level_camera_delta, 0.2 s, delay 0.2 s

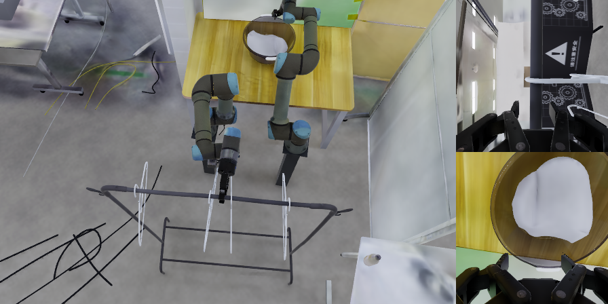R 355 1909 1849, -7 95 30, -99 -4 -11, 88. L -32 1472 442, -16 3 -99, 0 100 3, 54. Camera 2191, 0 91 41, 100 0 0

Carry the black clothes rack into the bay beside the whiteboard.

R500500500500500500500 L500499495500500500458
